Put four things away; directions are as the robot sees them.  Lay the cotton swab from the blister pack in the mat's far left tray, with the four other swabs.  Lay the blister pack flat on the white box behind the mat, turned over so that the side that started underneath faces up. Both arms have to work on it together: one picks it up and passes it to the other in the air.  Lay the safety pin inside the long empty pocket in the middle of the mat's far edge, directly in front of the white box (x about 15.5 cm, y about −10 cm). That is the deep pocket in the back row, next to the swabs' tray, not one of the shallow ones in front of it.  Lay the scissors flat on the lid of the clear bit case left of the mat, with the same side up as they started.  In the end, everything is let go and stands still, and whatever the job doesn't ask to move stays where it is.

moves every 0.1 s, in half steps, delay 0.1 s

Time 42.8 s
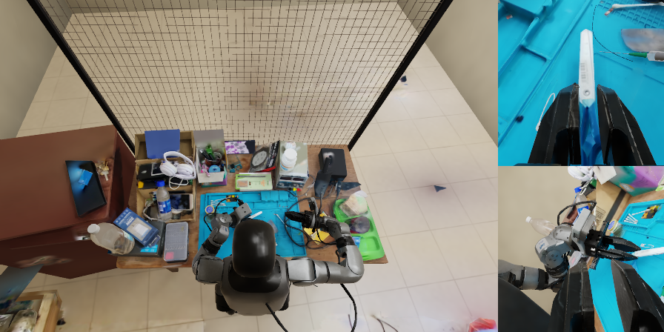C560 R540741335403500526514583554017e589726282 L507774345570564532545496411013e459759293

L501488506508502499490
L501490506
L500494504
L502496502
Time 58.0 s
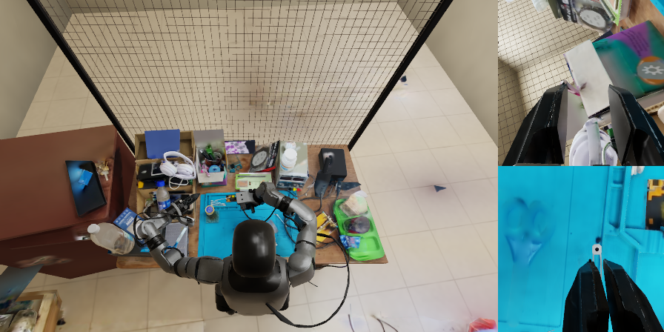C560 R500770352454588493487501599005e554723325 L455740357572520566460590517030e434740291

R526512561498540500495
R522518553498536500495
R519520544500530500495
R515512528502518500495
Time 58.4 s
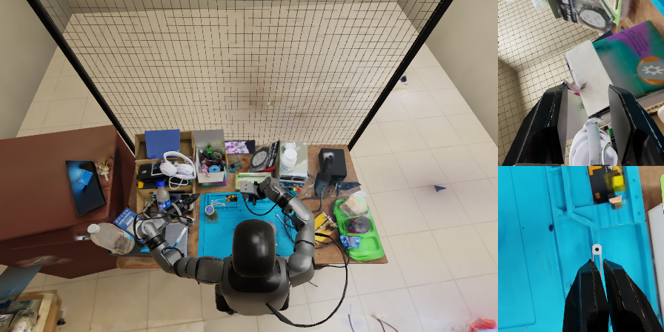C560 R504771362453588503510502599005e551723325 L455740357572520566460590517030e434740291

R508518515500512498495
R507522509500510498495
R507526509500512498495
R507522509500510498495
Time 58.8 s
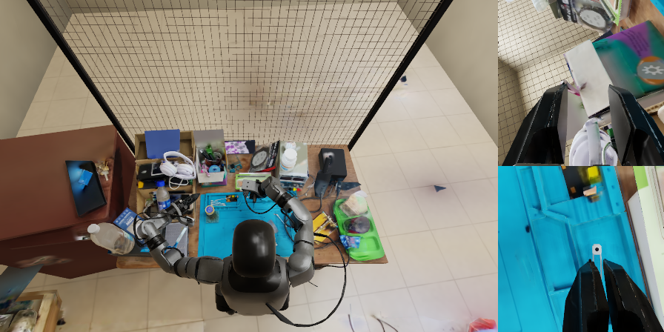C560 R505774365454588507518502598005e550724325 L455740357572520566460590517030e434740291

R505520507500508498495
R505518507500508498495
R505520507500508498495
R506520505500508498495
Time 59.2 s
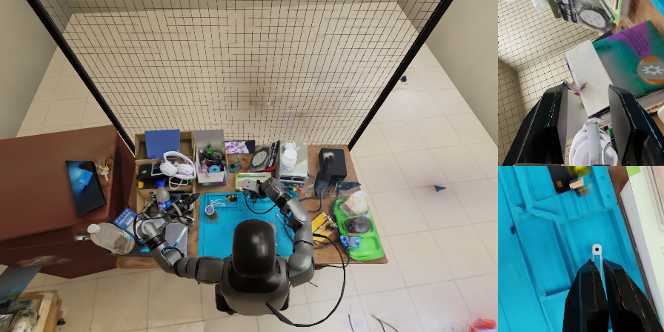C560 R505776367454588510524502597005e549725325 L455740357572520566460590517030e434740291

R506514503
R504508500
R502506498
R502506498
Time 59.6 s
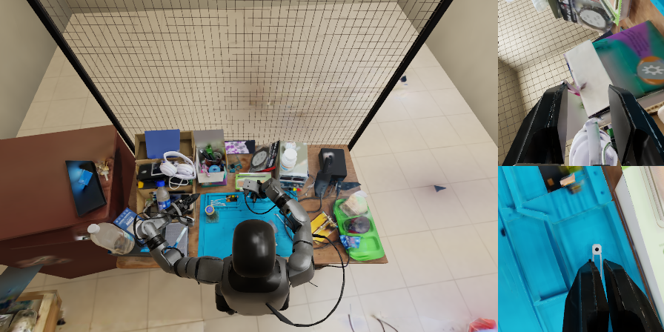C560 R506778367454588511527501596005e549726325 L455740357572520566460590517030e434740291

R502506498
R502506498
R502504498
R502504498
R502504498
hold
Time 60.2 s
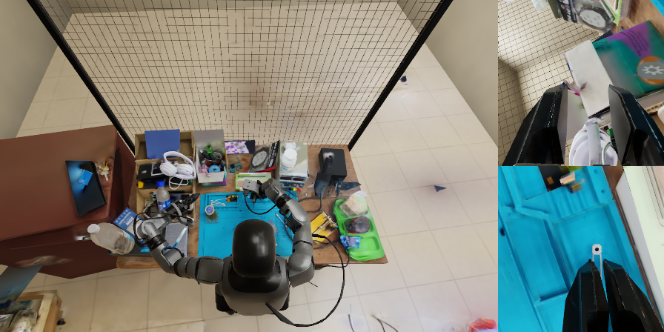C560 R506778367454588511527502596005e548726325 L455740357572520566460590517030e434740291

hold
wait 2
R500500500500500500514
R500500500500500500508
hold
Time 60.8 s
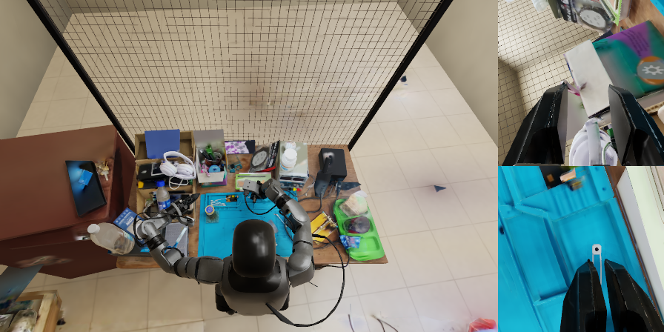C560 R506778367455588511527502596011e548726325 L455740357572520566460590517030e434740291

hold
hold
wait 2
R500478498
R502456496
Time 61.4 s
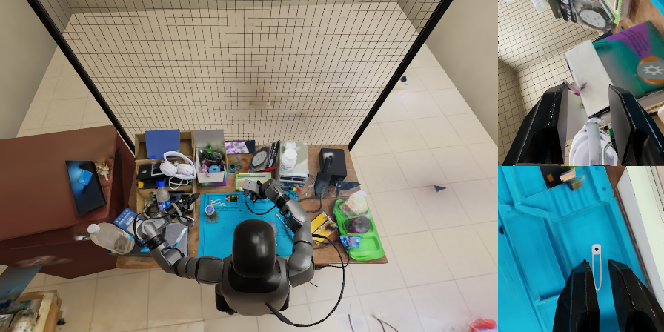C560 R506778367455589511527501596013e549726325 L455740357572520566460590517030e434740291

R505440490
R506434483
R502456484
R497476490
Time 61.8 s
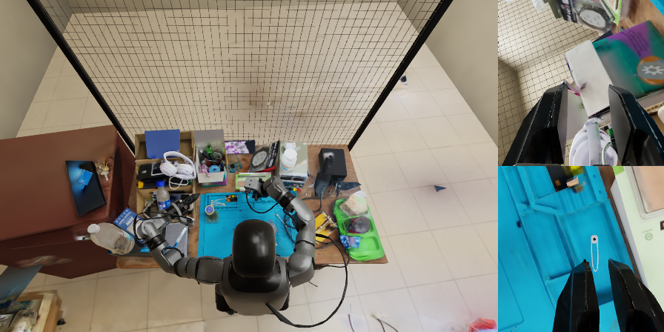C560 R508770366456589512527500596013e553723325 L455740357572520566460590517030e434740291

R492490497
R496492500
R496492502
R496492502
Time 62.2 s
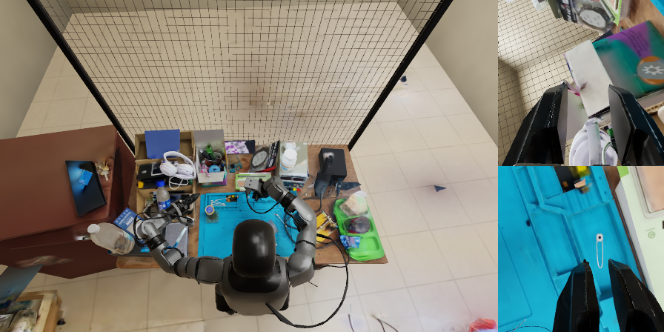C560 R508769365456589511526501596013e554722325 L455740357572520566460590517030e434740291

R500494502
R500496502
hold
hold
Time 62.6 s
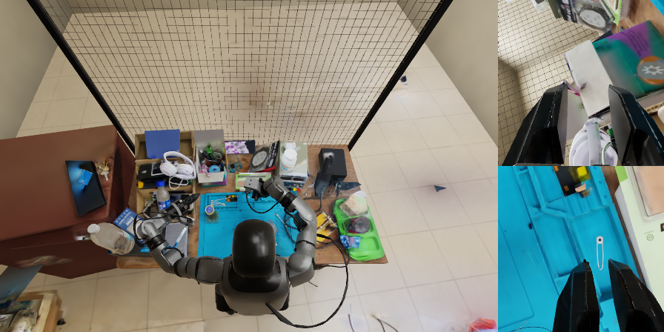C560 R508768365455589511527501596013e554722325 L455740357572520566460590517030e434740291

hold
hold
hold
hold
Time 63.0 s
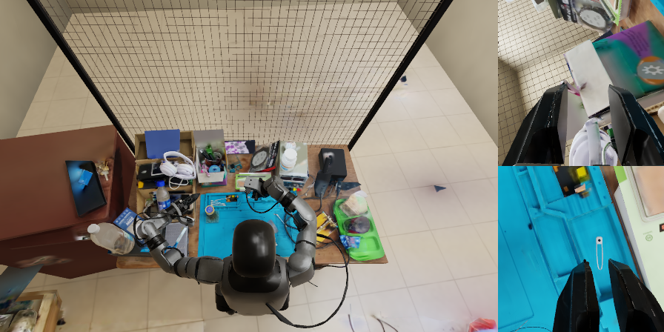C560 R508768365455589511527501596013e554722325 L455740357572520566460590517030e434740291

hold
hold
hold
hold
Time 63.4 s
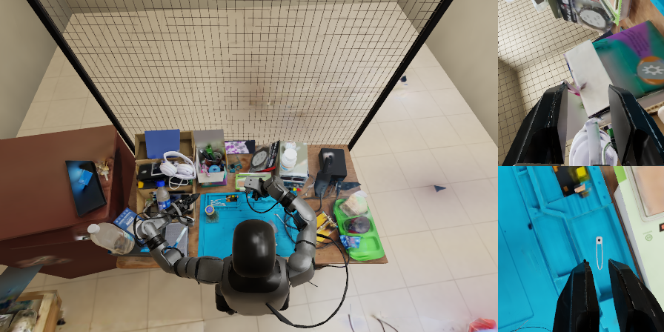C560 R508768365455589511527501596013e554722325 L455740357572520566460590517030e434740291

hold
hold
hold
hold
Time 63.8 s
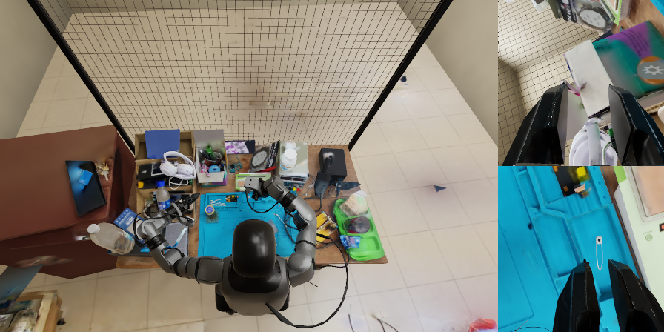C560 R508768365455589511527501596013e554722325 L455740357572520566460590517030e434740291

done
